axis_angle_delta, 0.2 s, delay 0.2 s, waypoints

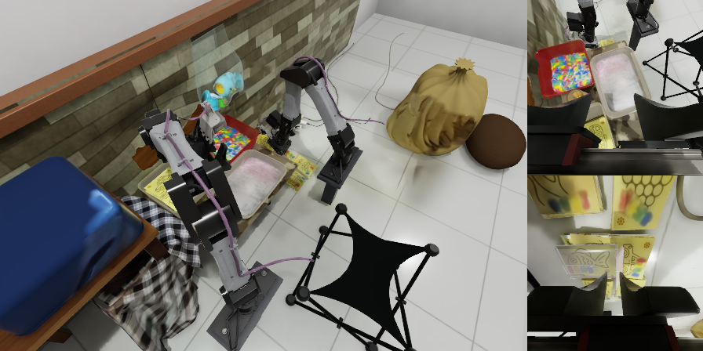R 300 -357 81, 32 -6 -95, -6 -100 5, 24. L 271 60 463, -27 -80 -53, -95 32 -1, 86. Camera -129 400 1032, 35 -50 -79, -82 -57 -1

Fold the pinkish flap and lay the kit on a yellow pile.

right position: -0.1 1.9 -1.4; rotation: 1.00 0.04 0.03 4.1
left position: -0.1 0.0 0.1; rotation: 0.69 0.72 0.00 0.6; gripper: 8.7
